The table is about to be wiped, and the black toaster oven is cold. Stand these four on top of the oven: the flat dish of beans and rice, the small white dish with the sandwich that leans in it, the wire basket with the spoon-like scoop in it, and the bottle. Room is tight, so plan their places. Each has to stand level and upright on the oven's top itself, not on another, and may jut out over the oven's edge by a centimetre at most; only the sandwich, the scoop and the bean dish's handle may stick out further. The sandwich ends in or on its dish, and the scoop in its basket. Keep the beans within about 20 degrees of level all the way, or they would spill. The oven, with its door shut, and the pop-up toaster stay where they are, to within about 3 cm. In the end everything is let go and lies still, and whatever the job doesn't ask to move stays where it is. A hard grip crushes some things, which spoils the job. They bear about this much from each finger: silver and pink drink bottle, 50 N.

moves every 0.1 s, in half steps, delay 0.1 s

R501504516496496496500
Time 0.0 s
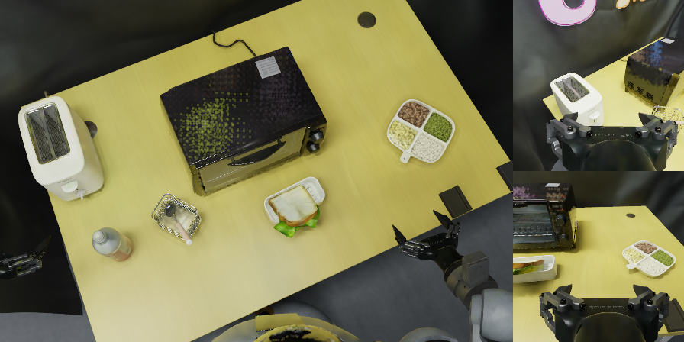C572 R588777308474559576594500533102e595736164 L385737294522557579596502472102e402707152

R504508530493494492500
R506512555489488485500
R508518567487484481500e664460597
R506512561489486483500e667422589
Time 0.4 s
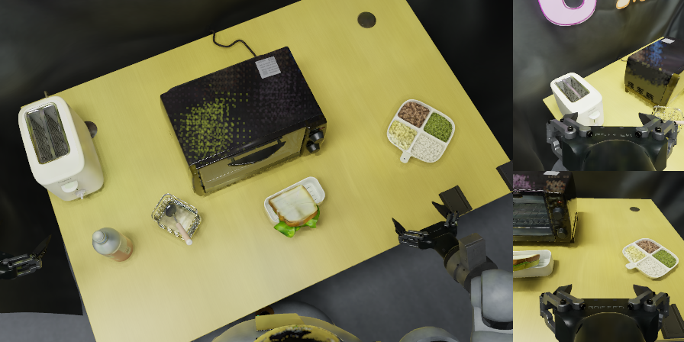C572 R590779318474566571592494539102e611734175 L385737294522557579596502472102e402707152

R505524550485486481500
R506526559483484481500
R510524557483484479500e619384642
R514522559485484479500e587392648
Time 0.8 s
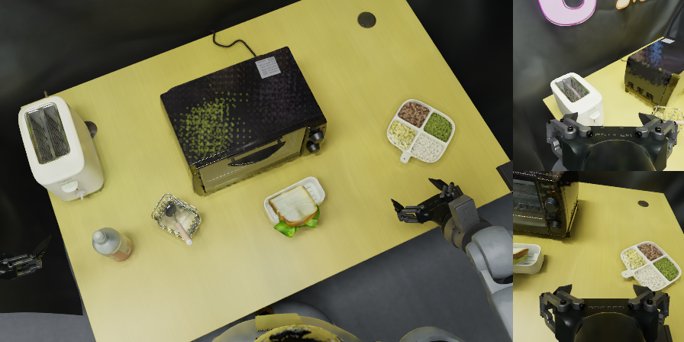C572 R590782327476574562588489547102e637717195 L385737294522557579596502472102e402707152

R512522565485484479500
R514520565485486481500
R516518565485486479500e518316688
R522520570485484477500
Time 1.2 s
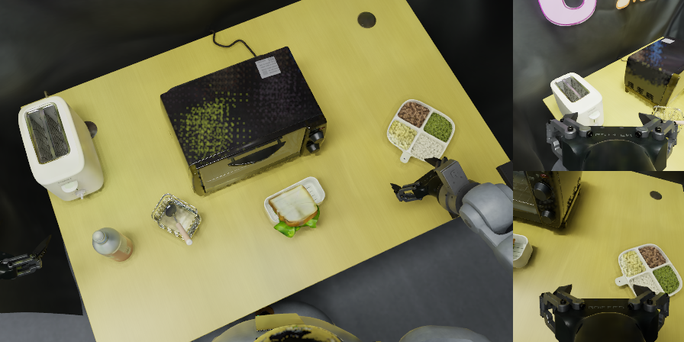C572 R591786341479584551580485558102e648690231 L385737294522557579596502472102e402707152

R524520564486484475500
R520524555485488479500e439400644
R510518555489488483500e438432618
R513514549491488483500
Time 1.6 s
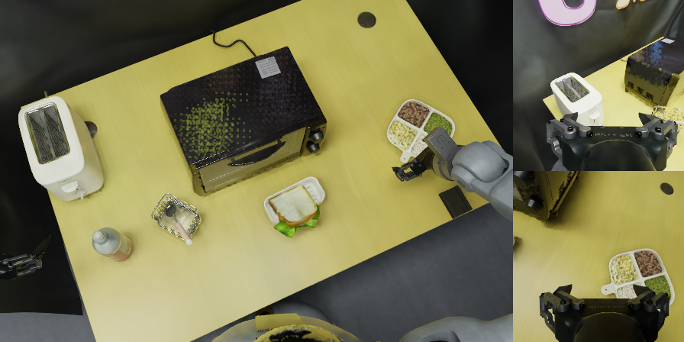C572 R594790353487590541571480567102e641665260 L385737294522557579596502472102e402707152

R512512539491492487500
R506506528494496494500
R507504522496496494500
R505506518496496494500e463476542
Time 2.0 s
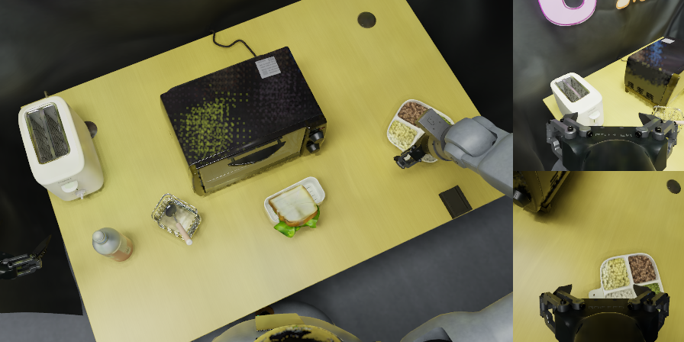C572 R595791358490593536568479571102e633660272 L385737294522557579596502472102e402707152

R503504520496496494500e459472543
R507504514496496494500
R505504514
R504504506
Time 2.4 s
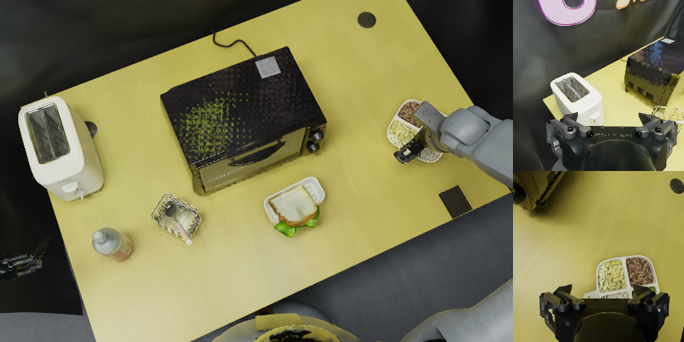C572 R596792362493594534565478573102e628657278 L385737294522557579596502472102e402707152

R501504508498498498500e477488521
R499502512e470484526
R505502512496498496500
R506502506
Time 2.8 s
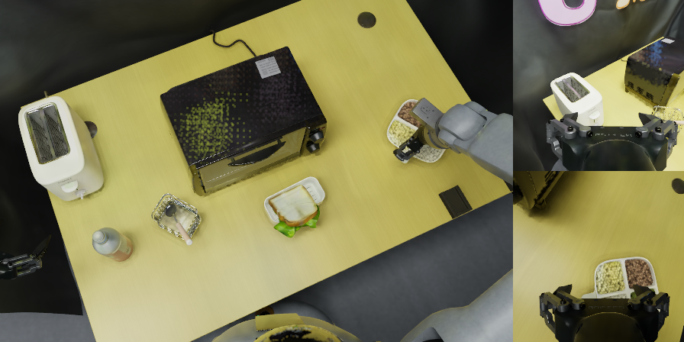C572 R596792364493594533564479574102e624655281 L385737294522557579596502472102e402707152

R504502502
hold
hold
R500516498500500500478
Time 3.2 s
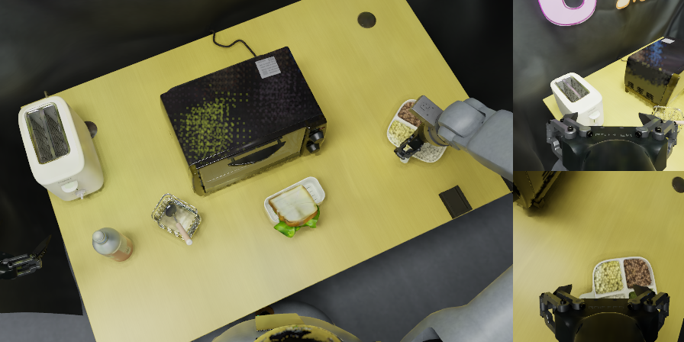C572 R596793364494595532564479574102e623655283 L385737294522557579596502472102e402707152

R500532498500498500478
R500542498500498500460
R500542502500498500470
R500544502500498500460
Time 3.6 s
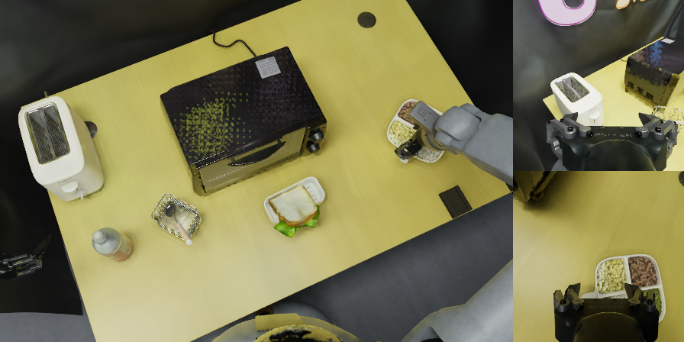C572 R596799363494595532563479575068e622658285 L385737294522557579596502472102e402707152

R502544502502498498468
R502538502502500498475
R498530500500500500488
R498520504500500500495
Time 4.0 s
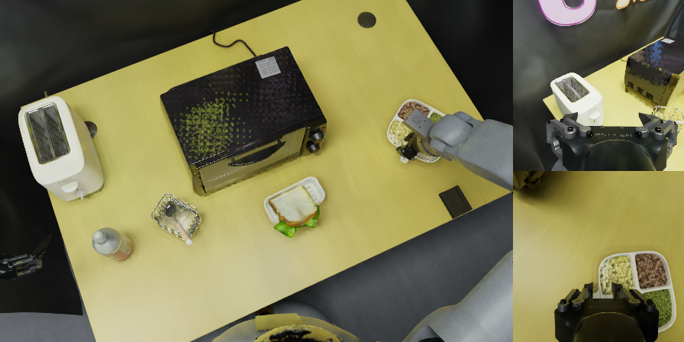C572 R596808363494595532563479575027e621663289 L385737294522557579596502472102e402707152

R498518504
R498516504
R498514502
R500508504502500502474
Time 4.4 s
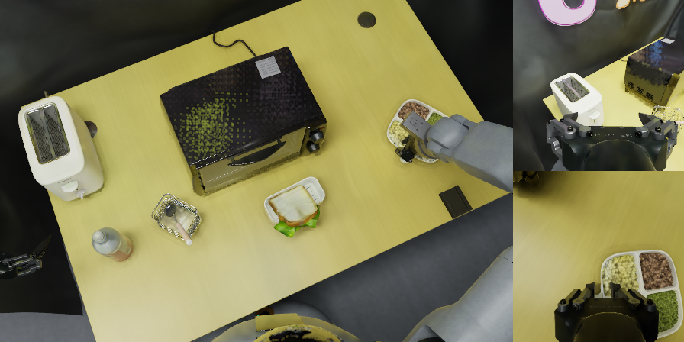C572 R596811363494595532563479575026e620666290 L385737294522557579596502472102e402707152

R498504504502500502474
R500500504500500500483
R500500502500500500495
R500482502500500500495
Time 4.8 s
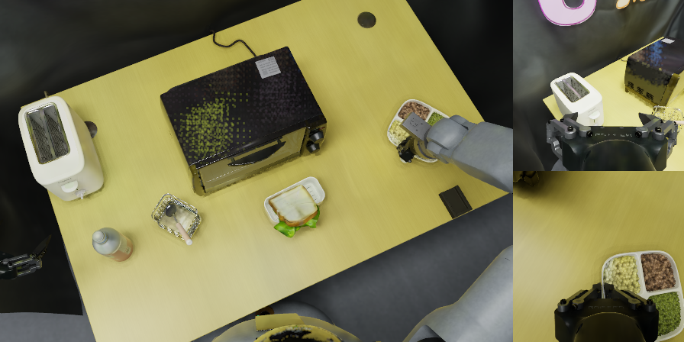C572 R596812363494595532563479575006e620666290 L385737294522557579596502472102e402707152

R500464502500500500495
R500432504
R502414504
R500426506e516460463
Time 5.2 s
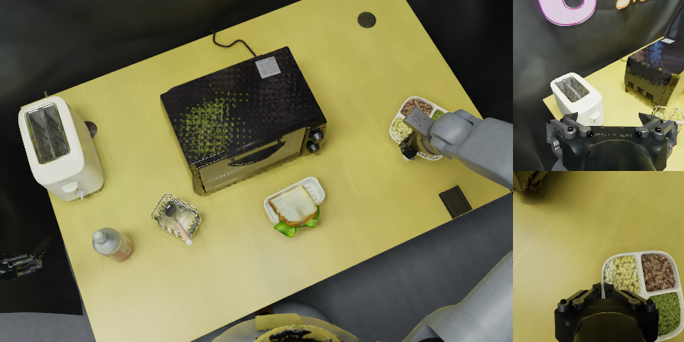C572 R596801363494595531563480575006e622661287 L385737294522557579596502472102e402707152

R500448504e512474475
R498468500
R500476504
R502488502
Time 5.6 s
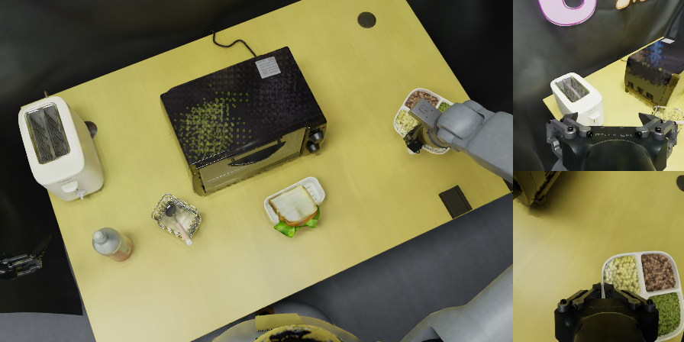C572 R596794363494595532563479575006e623656283 L385737294522557579596502472102e402707152

R502494502
hold
R502496502
R502496502
hold
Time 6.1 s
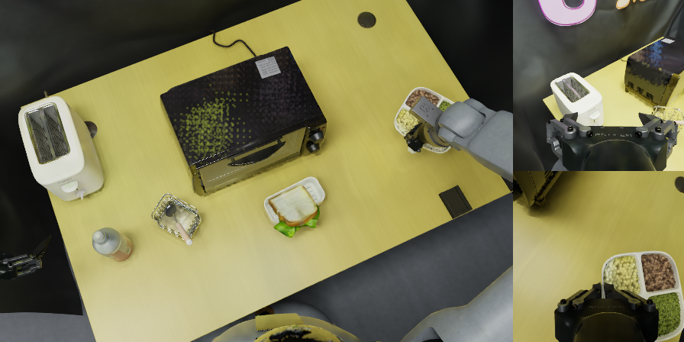C572 R596793364494595532563479575006e623655282 L385737294522557579596502472102e402707152

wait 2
R488488499500498500495
R476474498
R450450501502494500495
R430432503502490500495
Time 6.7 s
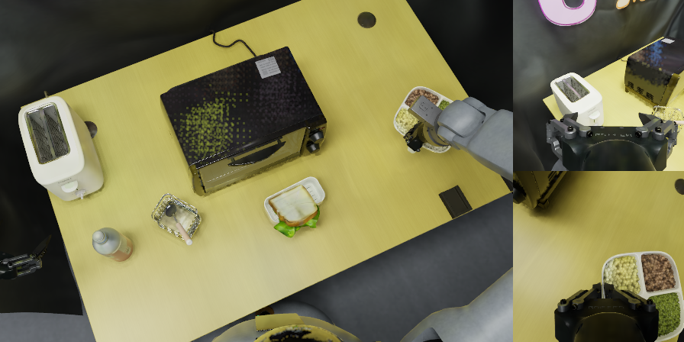C572 R594790363494595531562479576006e623653281 L385737294522557579596502472102e402707152

R415420507502488500495e460440501
R414420504502488500495e450434503
R416422501500488500495
R418426497500488500495
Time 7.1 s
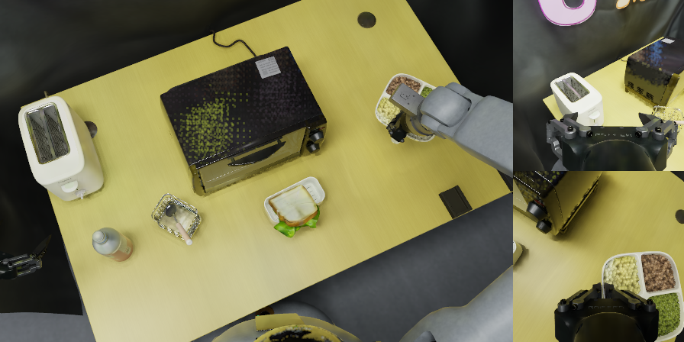C572 R577774363491595531556479580006e615641281 L385737294522557579596502472102e402707152

R410426500502484500495
R404428500502482500495e432438500
R402434498500482500495e422436503
R406438498502480498495
